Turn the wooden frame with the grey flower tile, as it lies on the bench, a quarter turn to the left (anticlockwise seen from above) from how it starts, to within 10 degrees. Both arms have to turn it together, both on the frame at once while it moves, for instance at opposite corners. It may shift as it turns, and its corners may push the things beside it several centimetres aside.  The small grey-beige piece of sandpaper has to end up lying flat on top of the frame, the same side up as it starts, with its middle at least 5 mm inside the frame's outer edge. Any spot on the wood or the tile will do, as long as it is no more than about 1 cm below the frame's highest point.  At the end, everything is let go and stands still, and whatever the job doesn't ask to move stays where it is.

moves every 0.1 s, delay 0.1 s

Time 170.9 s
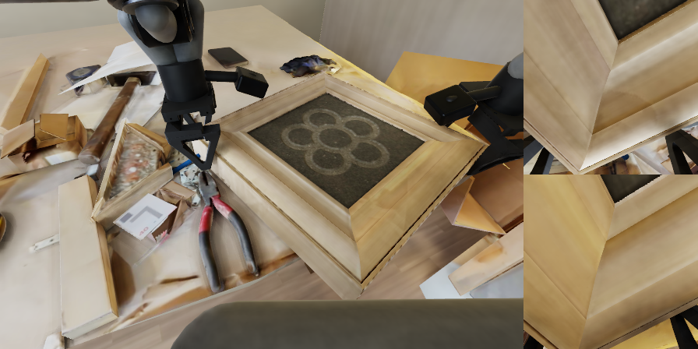C546 R577570330490599510480489597090e601493241 L474568326509599491521489403086e425496262

R501497508501496500500 L507499487499497499500
R501497510501496500500 L508499486499497499500
R501497511501496500500 L509499486499498498500
R501497512501496500500 L509499486499498498500
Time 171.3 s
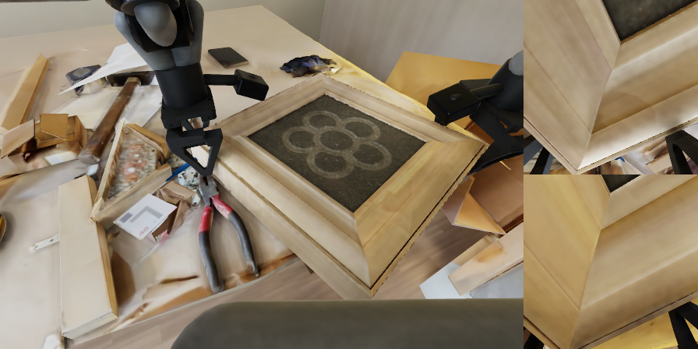C546 R578570331490599508475490596090e601493242 L474568323509599491527489404086e425495261

R500496512502496500500 L510500485498498498500
R500496513502496501500 L510500485498498499500
R500495513503496501500 L511500484498498498500
R499495514503496500500 L512500484498498498500
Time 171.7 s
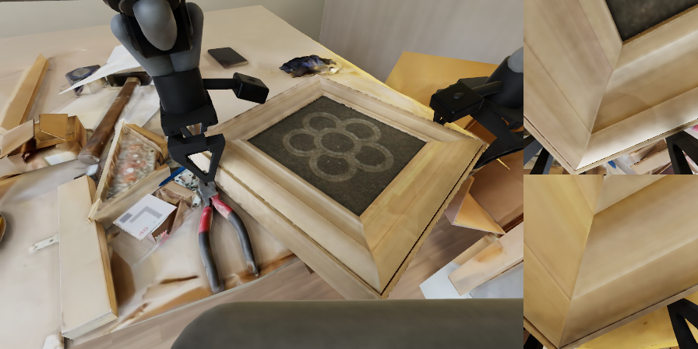C546 R579571333489599507469490595090e601493245 L475568319510599492533489406086e424495260

R498495514503496500500 L512499484498498498500
R497496514502495501500 L513499485499498498500
R497496514502495501500 L513499485498498498495
R496496514503496501500 L514499485498499498495
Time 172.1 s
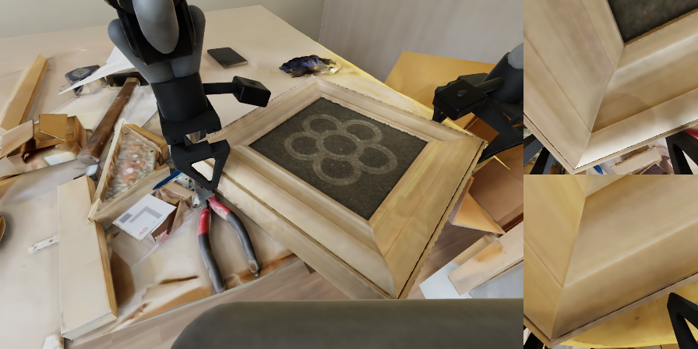C546 R580570335489599506464490593090e601494247 L476568316510599492539489409086e424495258

R496495513503496501500 L515498486499499497495e505493495
R496495513502496501500 L516499484499499497500e506492494 B500500506
R495496512502495501500 L517498485499500497500 B500500506
R495496512502495501500 L517498486498500497500 B500500506
